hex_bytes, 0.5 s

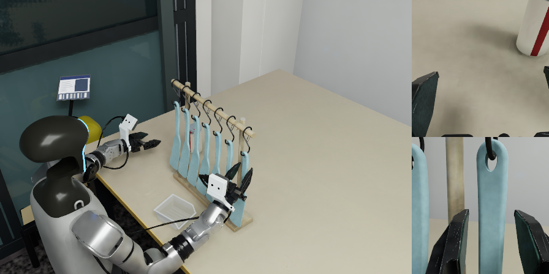R 105 710 872, 53 -49 69, 79 1 -61, 35. L -206 876 1259, 75 18 64, 66 -14 -74, 82. Camera 957, 0 57 82, 100 0 0

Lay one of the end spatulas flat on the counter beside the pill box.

7F98017FC800800800FFF800800800800800800000
